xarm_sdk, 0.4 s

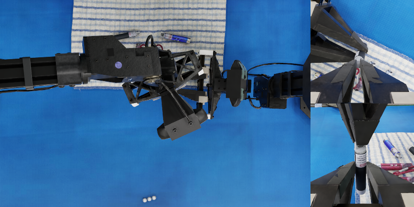R 20 -55 65, 6 100 -3, 100 -6 1, 11. L 17 -48 105, -11 -17 -98, -42 90 -11, 3. Camera -20 -14 860, 0 -1 -100, -2 -100 1
right.set_servo_cartesian([19.9, -54.8, 65.3, 169.5, -88.2, 97.2])
right.set_gripper_position(158)
left.set_servo_cartesian([17.4, -48.5, 105.4, -173.8, -9.8, -156.2])
left.set_gripper_position(40)

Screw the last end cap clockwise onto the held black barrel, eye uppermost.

right.set_servo_cartesian([20.1, -54.9, 65.3, 166.0, -88.2, 100.6])
right.set_gripper_position(0)
left.set_servo_cartesian([17.3, -47.6, 97.1, -174.6, -10.5, -175.5])
left.set_gripper_position(0)
